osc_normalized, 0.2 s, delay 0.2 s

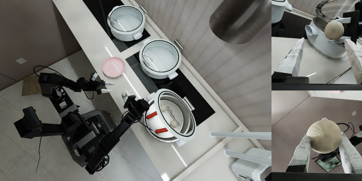R 459 -98 189, 13 95 -29, -59 -16 -79, 43. L 418 -8 185, 76 -64 11, -59 -61 52, 67. Camera 371 -336 1009, 19 24 -95, 79 -61 0

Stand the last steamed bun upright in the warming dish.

[-0.002, -0.182, -0.010, -0.151, -0.147, -0.032, 0.34, -0.008, 0.002, 0.000, 0.000, 0.000, 0.000, -0.34]
